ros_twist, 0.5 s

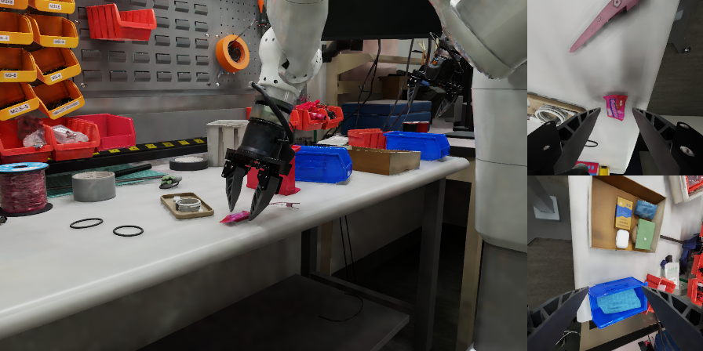R 336 -499 161, 34 0 -94, 94 -2 34, 82. L 378 275 22, 8 37 -93, -99 11 -4, 49. Camera -127 840 239, 61 -76 -20, -78 -63 0

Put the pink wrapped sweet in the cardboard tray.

right_twist: {linear: {x: 0.000, y: 0.000, z: 0.000}, angular: {x: 0.00, y: 0.00, z: 0.00}}
right_gripper: {position: 0.083}
left_twist: {linear: {x: 0.002, y: -0.003, z: -0.007}, angular: {x: 0.00, y: 0.00, z: -0.01}}
left_gripper: {position: 0.019}
